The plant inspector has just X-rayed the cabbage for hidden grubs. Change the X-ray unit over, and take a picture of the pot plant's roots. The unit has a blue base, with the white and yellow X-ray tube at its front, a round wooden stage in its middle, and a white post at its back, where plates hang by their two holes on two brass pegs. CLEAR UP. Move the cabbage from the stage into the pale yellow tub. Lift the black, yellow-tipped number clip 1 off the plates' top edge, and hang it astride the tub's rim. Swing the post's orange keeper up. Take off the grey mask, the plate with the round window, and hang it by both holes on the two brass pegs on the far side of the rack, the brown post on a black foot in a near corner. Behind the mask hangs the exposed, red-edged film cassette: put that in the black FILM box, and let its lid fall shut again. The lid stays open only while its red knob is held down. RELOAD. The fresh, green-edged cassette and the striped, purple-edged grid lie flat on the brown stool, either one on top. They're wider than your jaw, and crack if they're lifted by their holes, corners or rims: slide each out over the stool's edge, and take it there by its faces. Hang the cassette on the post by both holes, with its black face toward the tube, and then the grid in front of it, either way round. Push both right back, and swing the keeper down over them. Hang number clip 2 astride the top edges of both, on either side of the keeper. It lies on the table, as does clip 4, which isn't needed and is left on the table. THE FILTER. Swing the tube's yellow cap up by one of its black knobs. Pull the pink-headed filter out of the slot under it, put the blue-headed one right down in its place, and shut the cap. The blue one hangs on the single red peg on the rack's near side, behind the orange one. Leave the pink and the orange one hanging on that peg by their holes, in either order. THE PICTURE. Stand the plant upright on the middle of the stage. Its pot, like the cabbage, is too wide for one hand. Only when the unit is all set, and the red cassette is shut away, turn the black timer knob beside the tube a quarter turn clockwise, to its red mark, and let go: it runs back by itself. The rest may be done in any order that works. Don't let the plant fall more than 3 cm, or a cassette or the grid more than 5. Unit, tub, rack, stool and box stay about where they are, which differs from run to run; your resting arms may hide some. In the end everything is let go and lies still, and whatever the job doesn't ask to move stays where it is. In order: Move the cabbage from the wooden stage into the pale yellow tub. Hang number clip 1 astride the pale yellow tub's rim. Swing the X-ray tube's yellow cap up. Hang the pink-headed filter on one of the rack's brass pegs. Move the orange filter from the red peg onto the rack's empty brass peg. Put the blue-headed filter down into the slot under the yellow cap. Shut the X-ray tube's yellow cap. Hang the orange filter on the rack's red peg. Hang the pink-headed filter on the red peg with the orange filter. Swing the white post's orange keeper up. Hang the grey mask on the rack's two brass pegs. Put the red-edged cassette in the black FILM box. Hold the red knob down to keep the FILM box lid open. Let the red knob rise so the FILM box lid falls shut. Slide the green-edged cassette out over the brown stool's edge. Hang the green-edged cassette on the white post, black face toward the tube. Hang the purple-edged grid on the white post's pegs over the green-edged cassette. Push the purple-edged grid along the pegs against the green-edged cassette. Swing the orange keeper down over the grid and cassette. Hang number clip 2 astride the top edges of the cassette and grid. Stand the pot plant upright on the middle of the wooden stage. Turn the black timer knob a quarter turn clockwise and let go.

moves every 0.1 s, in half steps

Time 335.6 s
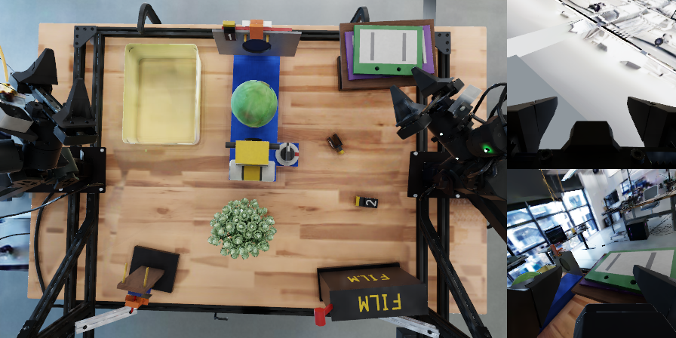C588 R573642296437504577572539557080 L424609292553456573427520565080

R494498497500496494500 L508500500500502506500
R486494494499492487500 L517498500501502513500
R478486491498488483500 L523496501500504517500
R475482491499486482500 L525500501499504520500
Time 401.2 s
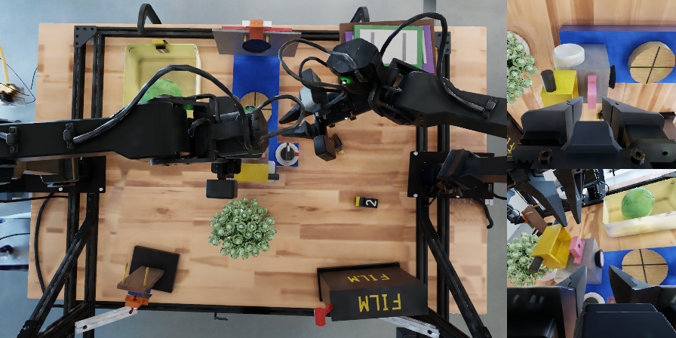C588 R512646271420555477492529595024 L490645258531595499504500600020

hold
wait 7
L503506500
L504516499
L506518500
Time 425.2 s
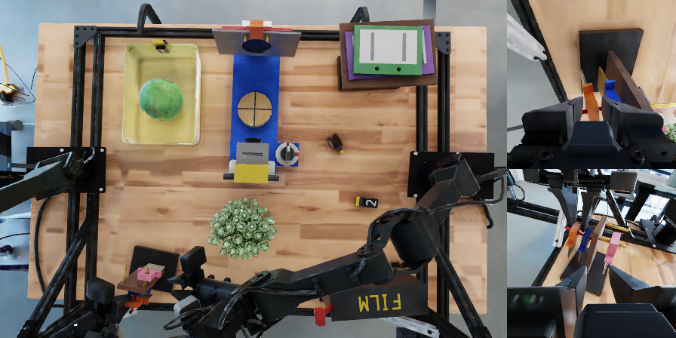C588 R452655186413549498487481597024 L425664174534594509519484597019

L499500496474500505500
L500502497482500504500
L501502499490500501482
L500500500497500500482
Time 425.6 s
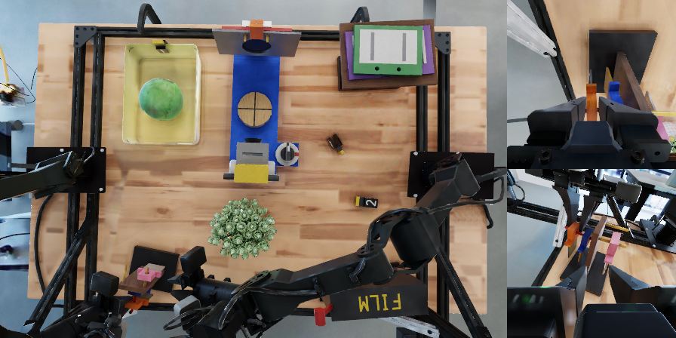C588 R452655186413549498487481597024 L425665174532595498518496598012

L500500500500500500489
L500498500500500500489
L500500500500500500489
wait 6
L500498497491500503490
L499496493482500504490
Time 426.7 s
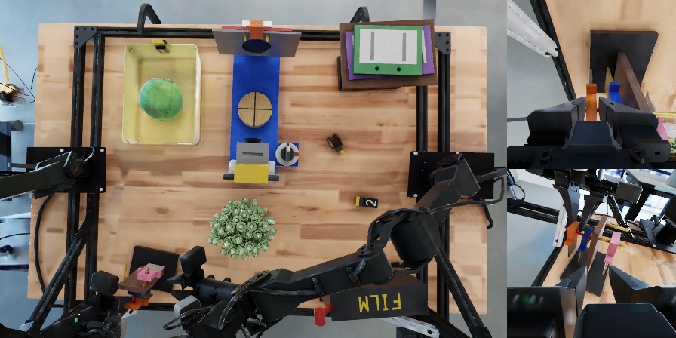C588 R452655186413549498487481597024 L424664173531595495518500598012

L498496483484500504490
L494498473491502503490
L495496472
L495496474
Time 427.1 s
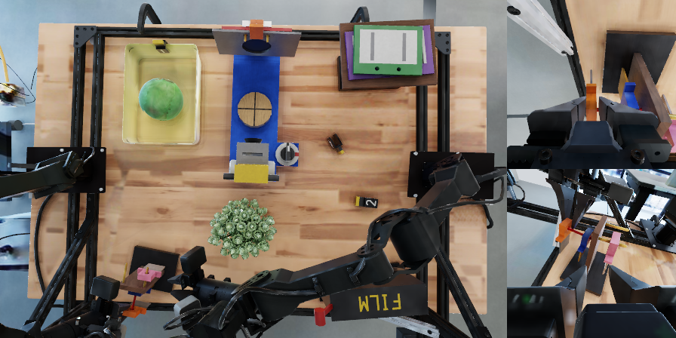C588 R452655186413549498487481597024 L424664168530595489519506598012

L495496472
L494496470
L496496476
L496486487497500500490
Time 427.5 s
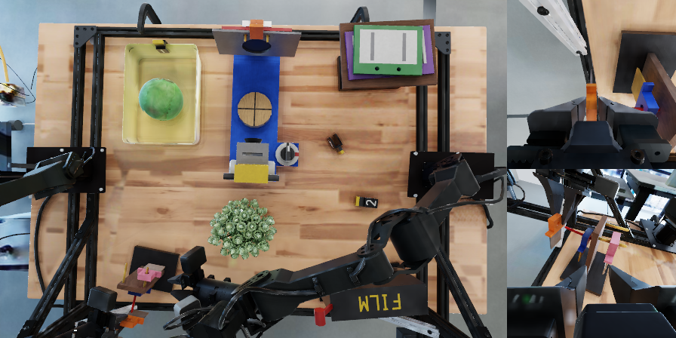C588 R452655186413549498487481597024 L422663163530595489519506598012

L497476494
L496470496497502500490
L497476497
L497476503
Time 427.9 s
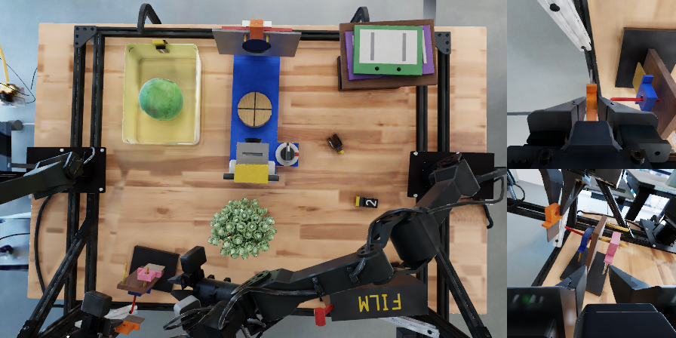C588 R452655186413549498487481597024 L422658163530595487519507598012

L498474507499500499490
L498470510496502498490
L498472510
L498474513
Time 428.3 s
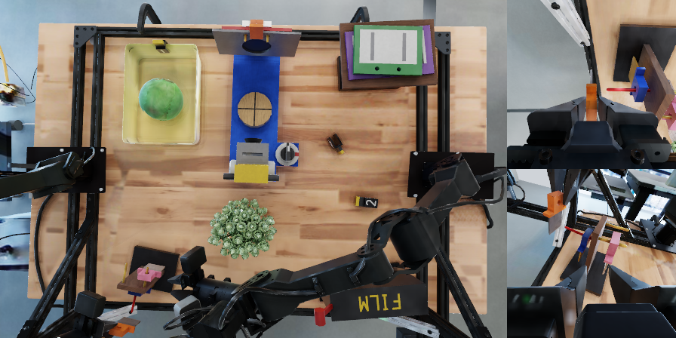C588 R452655186413549498487481597024 L422653165530594485520509598012

L497472511499502499490
L497470511
L500480506
L500482508
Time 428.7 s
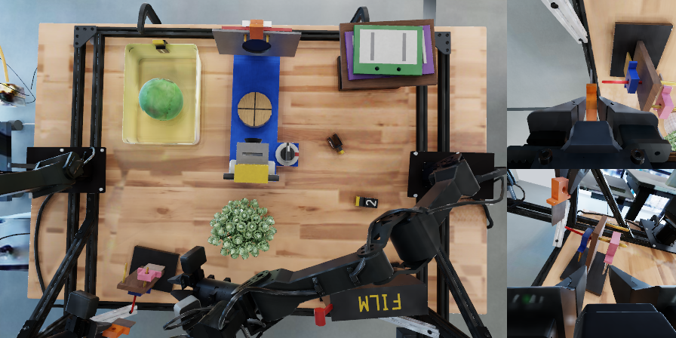C588 R452655186413549498487481597024 L421648166530594484521510597012

L498480513497502500490
L498474518
L500476517
L500476517
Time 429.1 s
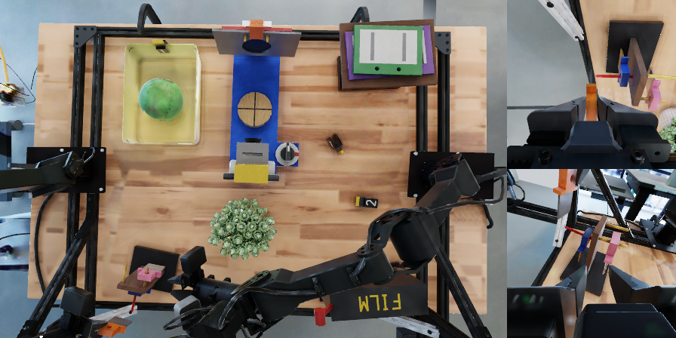C588 R452655186413549498487481597024 L421644170530594483522511597012

L500474517
L500474517499502499490
L500480514
L500484517
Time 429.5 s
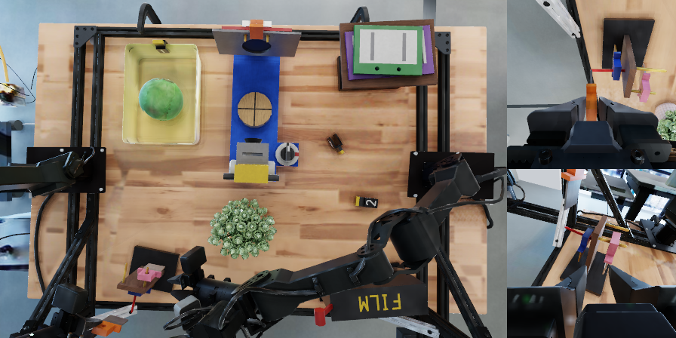C588 R452655186413549498487481597024 L421639173531593482522511597012

L498482521
L499482523
L501482524501502499490
L501482524
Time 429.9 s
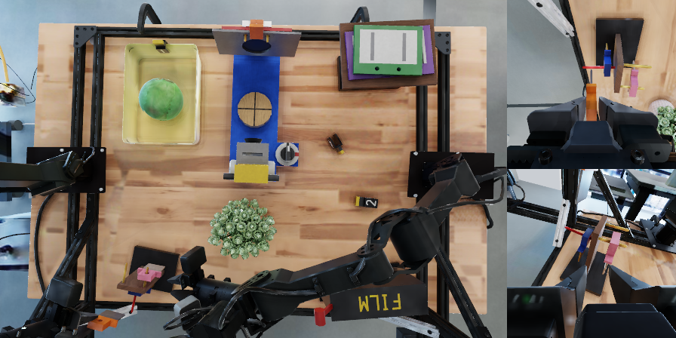C588 R452655186413549498487481597024 L421636177531593483523511597012

L499482525
L501482524
L501484518
L501490521504500499490
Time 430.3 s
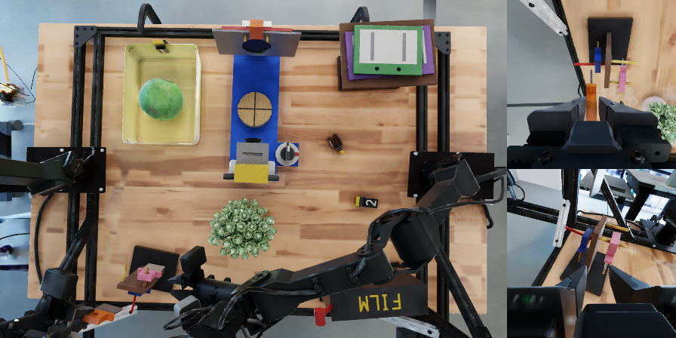C588 R452655186413549498487481597024 L421633182531593483523510597012

L501494527
L503496530504498499490
L503498530
L503498530504500499490
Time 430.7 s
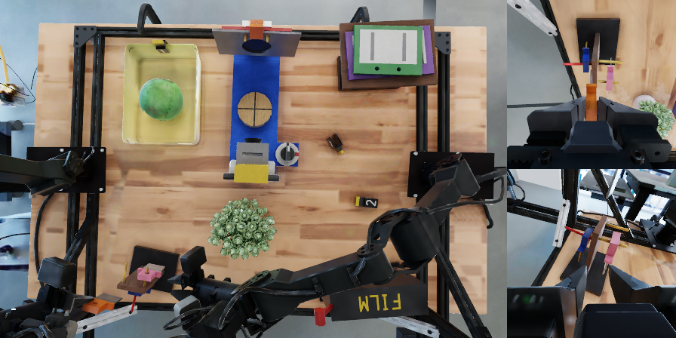C588 R452655186413549498487481597024 L421632188532594486522507597012

L502494531504500499490
L502496531506500500490
L502496523
L504508518506498500490
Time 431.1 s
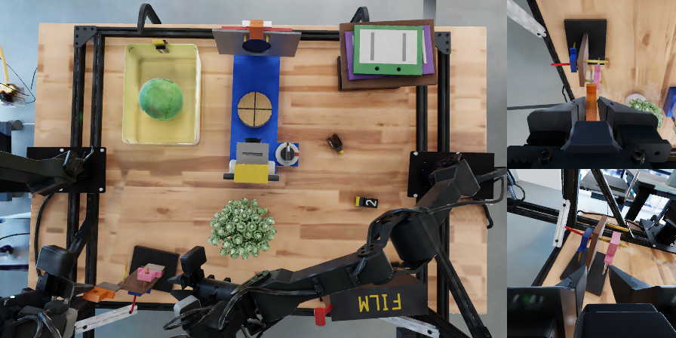C588 R452655186413549498487481597024 L422631193532594489522504597012

L505516520
L505520523506498500490
L505520523506498500490
L504520521508498500490
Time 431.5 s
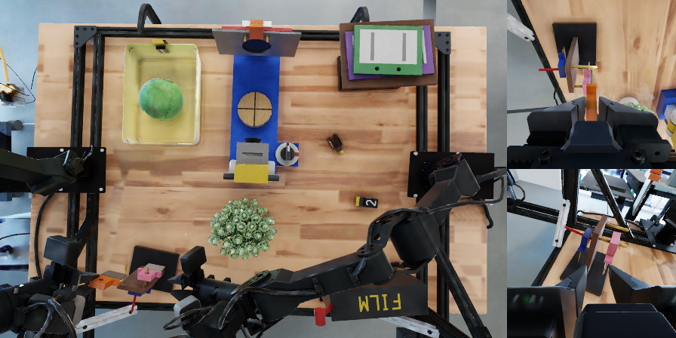C588 R452655186413549498487481597024 L423635197532595493521500598012

L505520523508498500490
L507520521506498500490
L505514517
L504518510503500500490
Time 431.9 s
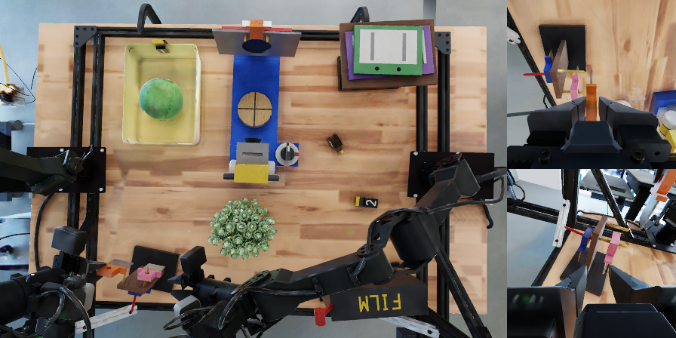C588 R452655186413549498487481597024 L424638201532595497519497598012

L503524506
L503530506506500500490
L503530506
L503528506
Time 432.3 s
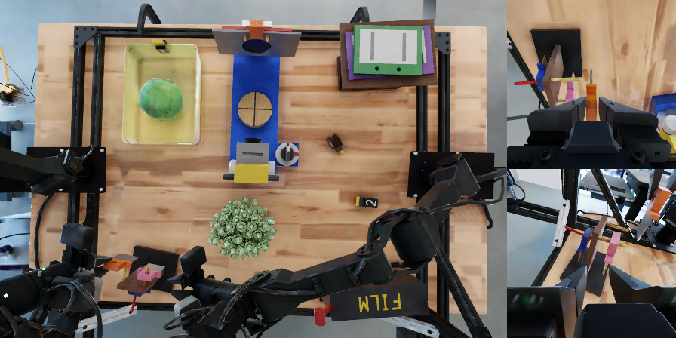C588 R452655186413549498487481597024 L424644202531595499520494598012

L503526506503498500490
L501522504
L501520504
L501518501
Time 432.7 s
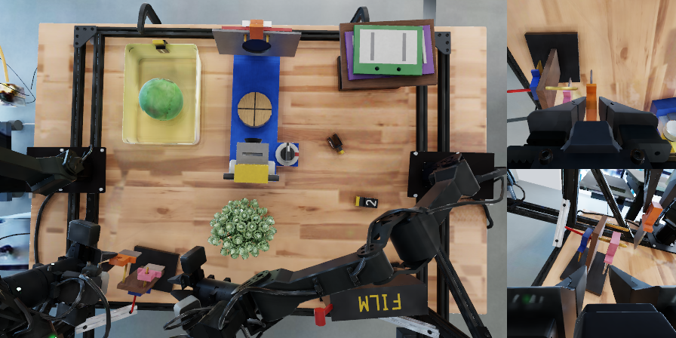C588 R452655186413549498487481597024 L424648203531595500519493598012

L500516500
L500516500501500499490
L500514500
L500512500
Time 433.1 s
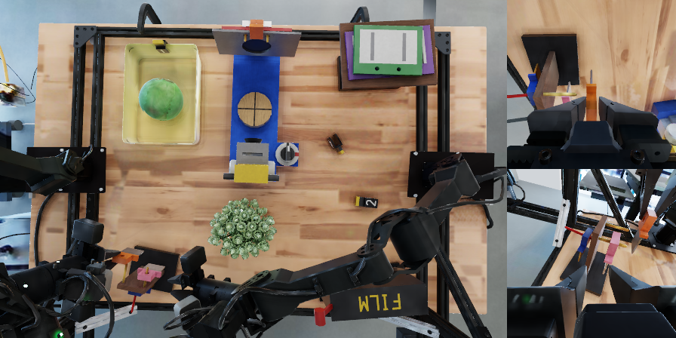C588 R452655186413549498487481597024 L424651203532595501519493598012

L500512500
L499510499
L500510500
L500508500
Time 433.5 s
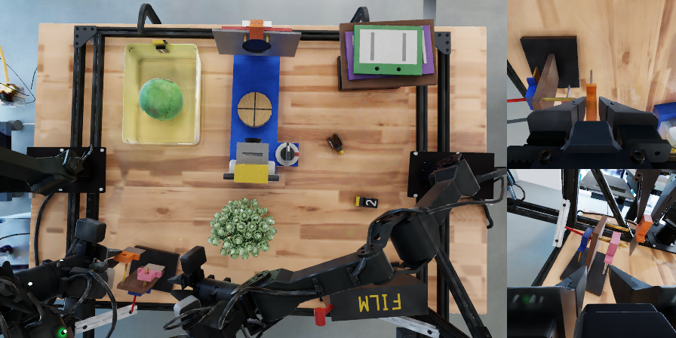C588 R452655186413549498487481597024 L424653203532595501519493598012

L500508500
L500506500
L500508500
L500508500
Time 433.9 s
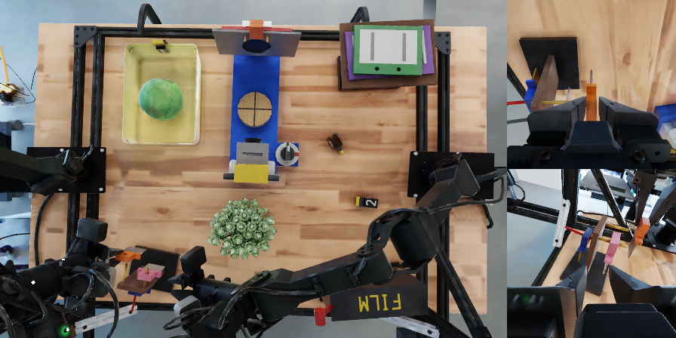C588 R452655186413549498487481597024 L424655203532595501519493598012

L500508500
L501508499
L500508497
L499508499
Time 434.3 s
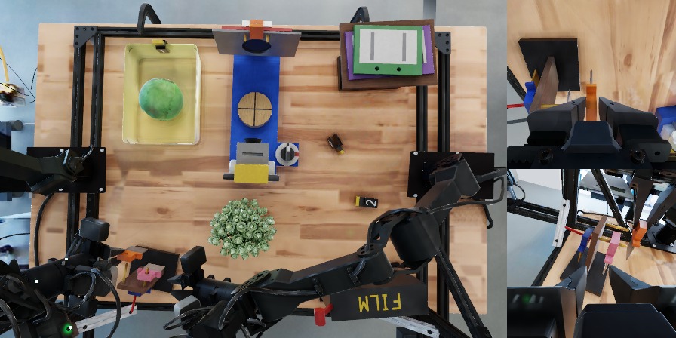C588 R452655186413549498487481597024 L424656203532595501519493598012

L500508500
L500506500
hold
hold
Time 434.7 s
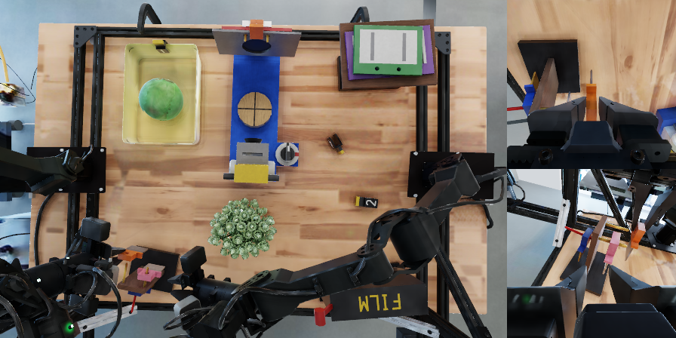C588 R452655186413549498487481597024 L424657203532595501519493598012

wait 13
L500500494501500501490
L499500490503500503490
L499500487501500504490
L499500490
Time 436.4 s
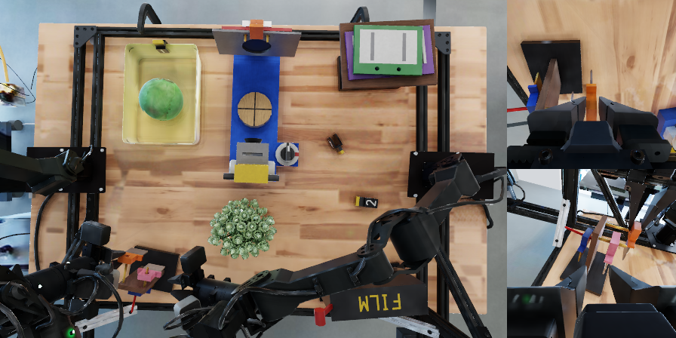C588 R452655186413549498487481597024 L424657201530595502519492598012

L499500493
L499500493
L497500491
L499502490
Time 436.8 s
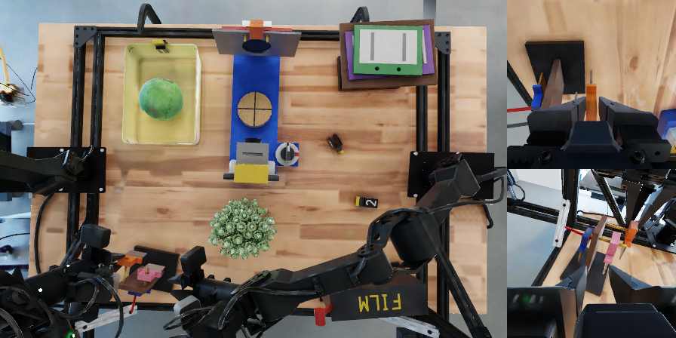C588 R452655186413549498487481597024 L423657200530595502519492598012

L500500492
L499500493
L499500493
L497500491
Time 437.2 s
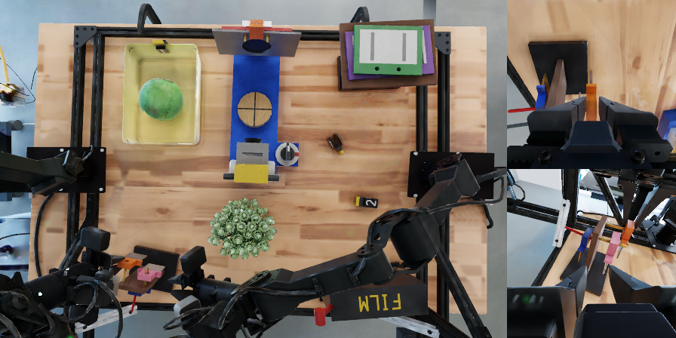C588 R452655186413549498487481597024 L423658199530595502519492598012

L500500492
L499500490
L499500493
L500500492
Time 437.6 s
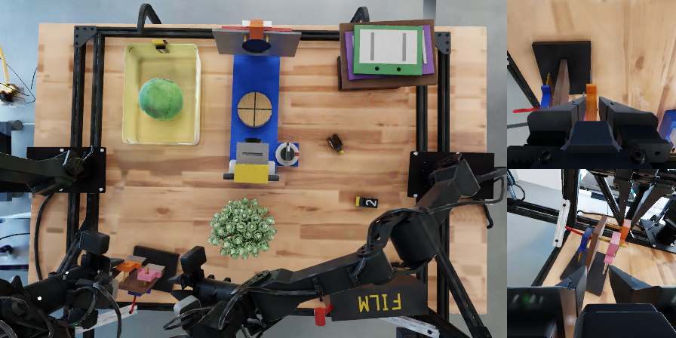C588 R452655186413549498487481597024 L423658197530595502519492598012

L499500493
hold
hold
hold
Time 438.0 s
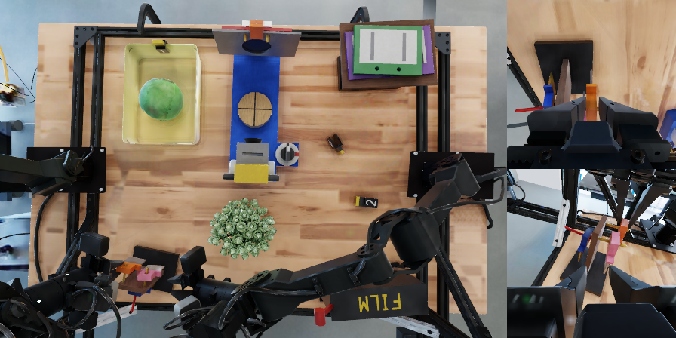C588 R452655186413549498487481597024 L423658196530595502519492598012

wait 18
L500500500500500500514
L500500503500500500507
L501500501500498500505
hold
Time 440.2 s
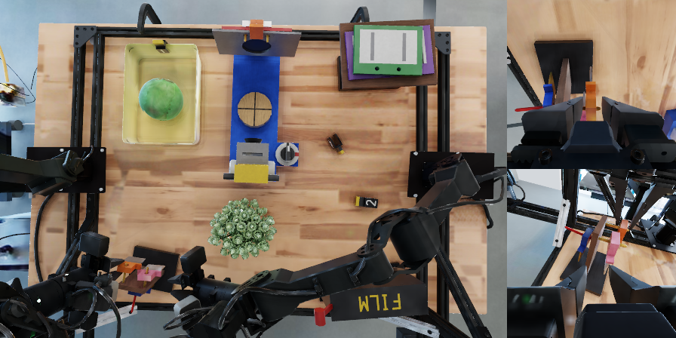C588 R452655186413549498487481597024 L423657196530595502519492598019

hold
hold
hold
L496490498
L492478500
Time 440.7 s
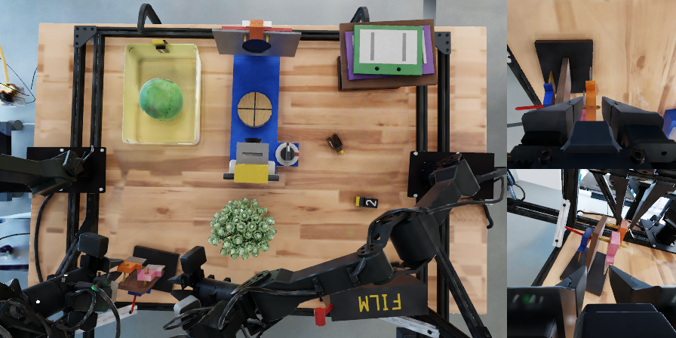C588 R452655186413549498487481597024 L423656196530595502519492598019

L490472498
L492470497501500501500
L493474498
L495482489506500500500
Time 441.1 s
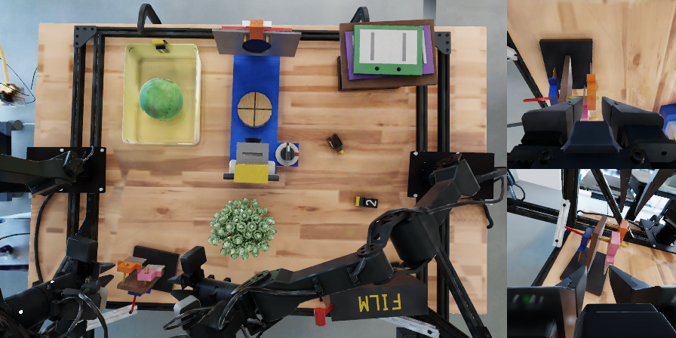C588 R452655186413549498487481597024 L421651196530595503519491598019

L496488479510502502500
L499488473510500502500
L499488473510500502500
L499488473511500500500
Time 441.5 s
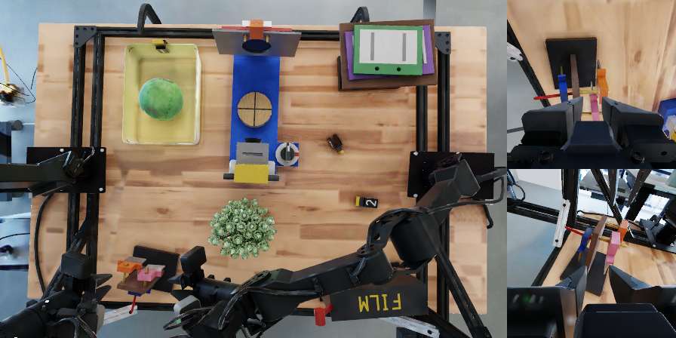C588 R452655186413549498487481597024 L421649191529595510519484597019

L498490477510500502500
L501498477507500499500
L502506479
L502510479504502496500
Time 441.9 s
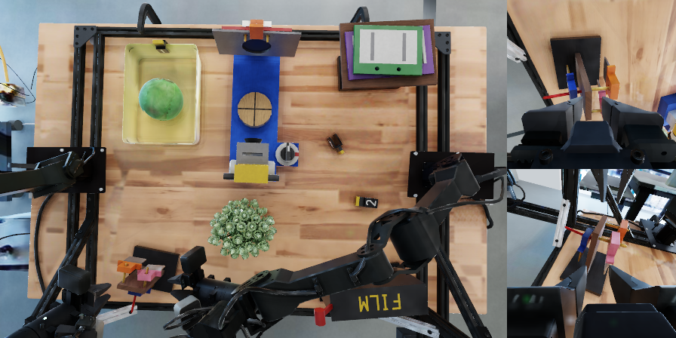C588 R452655186413549498487481597024 L421649186529594515519479596019

L501508480
L502506482503500497500
L500506483
L500506486503500497500
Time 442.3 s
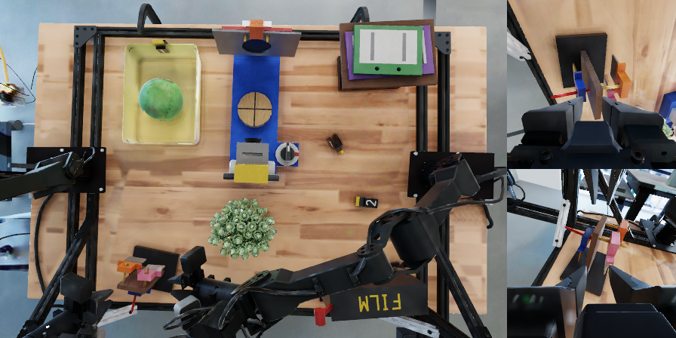C588 R452655186413549498487481597024 L421650183531594516519477595019

L500506489
L500504489503502497500
L500504489
L500502492
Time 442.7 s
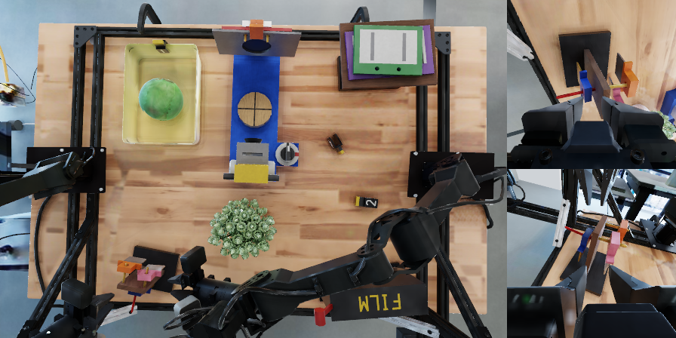C588 R452655186413549498487481597024 L421651181533593518520475595019

L502504493
L502506496501500499500
L502508496
L503506497
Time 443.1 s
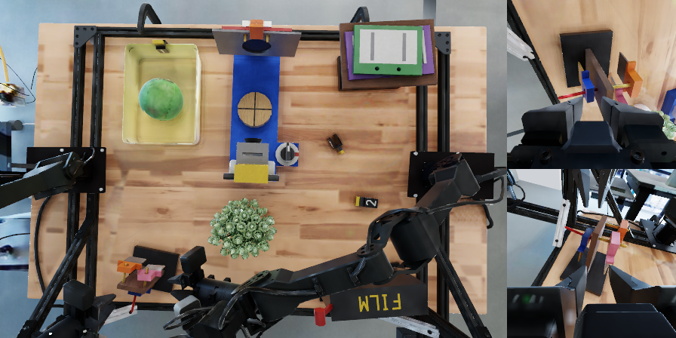C588 R452655186413549498487481597024 L422652180533593518519474595019

L500508497500500497500
L503508497
L502508496
L503508497
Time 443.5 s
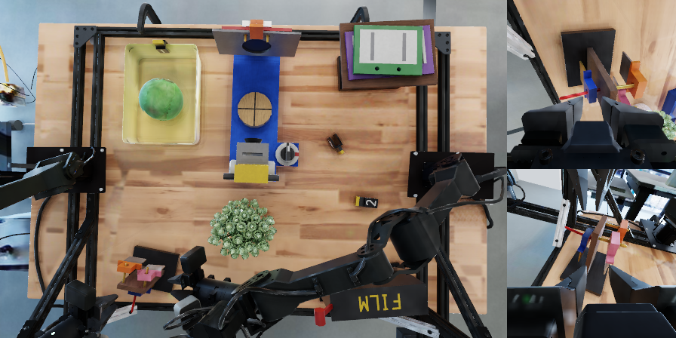C588 R452655186413549498487481597024 L422654179534592518519474595019

L501508499501500499500
L502508496
L503508497503500497500
L501506499
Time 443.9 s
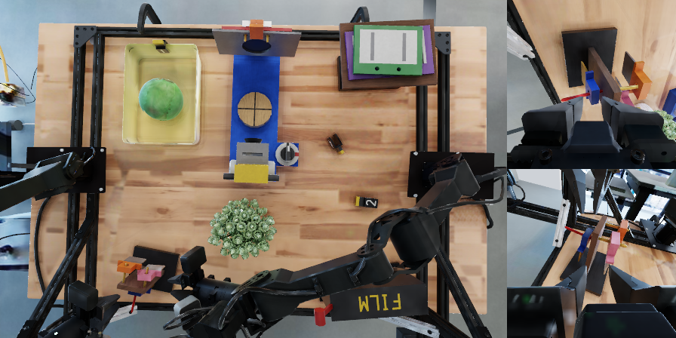C588 R452655186413549498487481597024 L423655179535592519519473595019

hold
hold
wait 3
L501508504
L505516509
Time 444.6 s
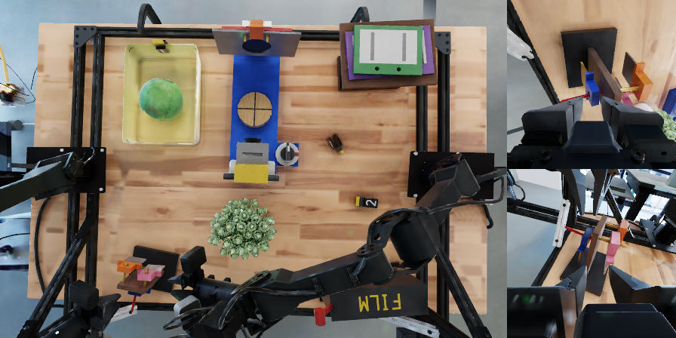C588 R452655186413549498487481597024 L423656179536591519518473594019

L508520512
L508516509
L507514507
L504508504
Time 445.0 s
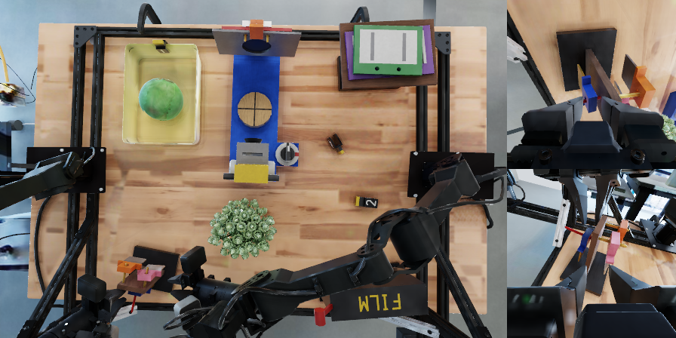C588 R452655186413549498487481597024 L424659181536591519518473595019

L503508503
L504510499
L504512499
L503510500
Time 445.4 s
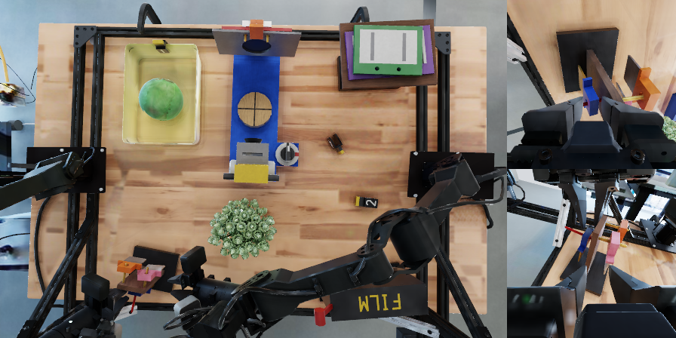C588 R452655186413549498487481597024 L425661181536591519518473595019

L503510500
L504510502
L503510500
L501506501
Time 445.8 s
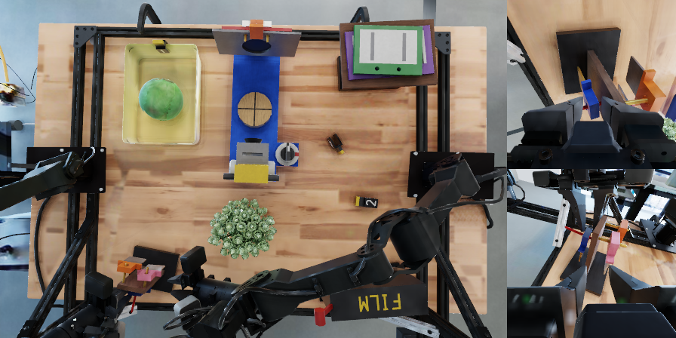C588 R452655186413549498487481597024 L426663181536591519518473595019

L501504499496500501500
L500506497493502501500
L502508496491500503500
L503506497491500503500
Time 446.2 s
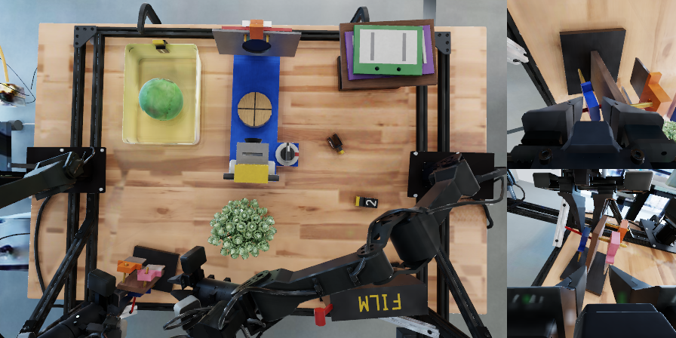C588 R452655186413549498487481597024 L426664180535593515518477596019

hold
L499500496490502501500
L497500491483500502500
L496500490480500505500
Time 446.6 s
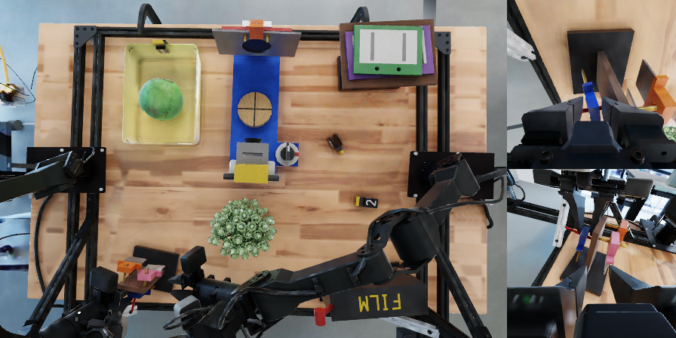C588 R452655186413549498487481597024 L426665179533594507518486597019

L499502496487500504500
L499500496489502503500
L499500493487502501500
L499500496490500501481
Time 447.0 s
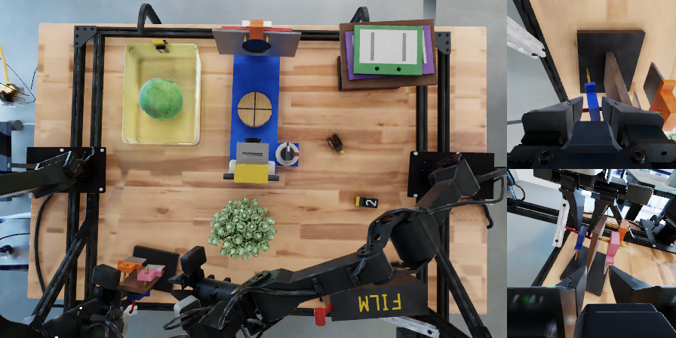C588 R452655186413549498487481597024 L425665177532595499519495598016

L500500500497500500481
L500498500500500500489
L500500500500500500489
L500500500500500500489
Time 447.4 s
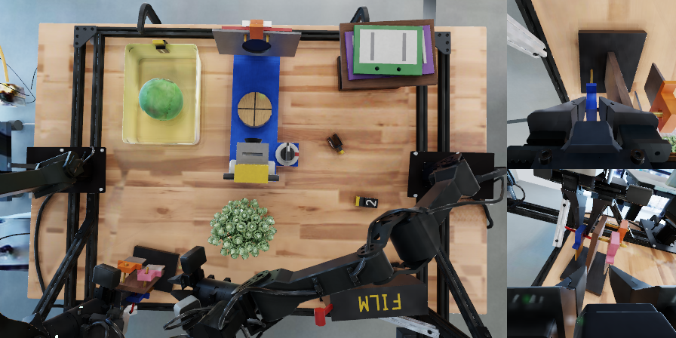C588 R452655186413549498487481597024 L425665177532595498519496598012

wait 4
R511496503501504499500 L500498497493500501490
R524496505503506497500 L499498496489500503490
R530492508502506496500 L499498493486500502490
R518496505 L499498496490500501490
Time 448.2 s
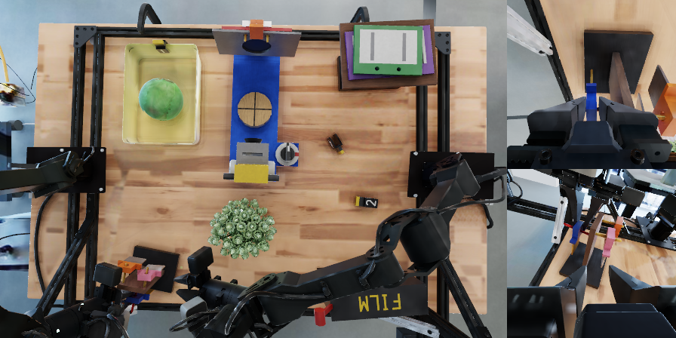C588 R456654187413550501490480597024 L425664176531595491518503598012

R517494509499504499500 L499500496
R521492510499504499500 L499500493
R525492515500504497500 L497498489499500501490
R525490515500504497500 L499496487
